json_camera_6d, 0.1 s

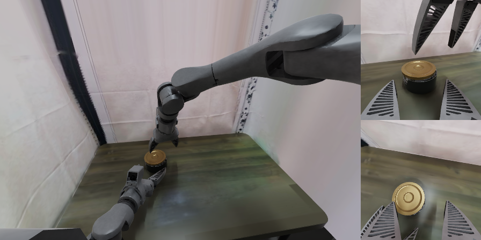R -83 135 711, -15 62 77, 93 -17 31, 118. L -137 232 693, 13 -17 98, 99 6 -12, 118. Base. Camera 582, 0 -88 -47
{"right": {"position": [-0.083, 0.135, 0.711], "rotation": [-0.324, -0.769, 0.551, 0.934, -0.168, 0.315], "gripper": 0.118}, "left": {"position": [-0.137, 0.232, 0.693], "rotation": [0.040, -0.983, -0.177, 0.991, 0.063, -0.121], "gripper": 0.118}, "base": [0.000, 0.000, 0.000]}

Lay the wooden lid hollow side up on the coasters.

{"right": {"position": [-0.083, 0.133, 0.712], "rotation": [-0.324, -0.770, 0.550, 0.934, -0.168, 0.315], "gripper": 0.120}, "left": {"position": [-0.137, 0.232, 0.693], "rotation": [0.040, -0.983, -0.179, 0.991, 0.063, -0.121], "gripper": 0.120}, "base": [0.000, 0.000, 0.000]}
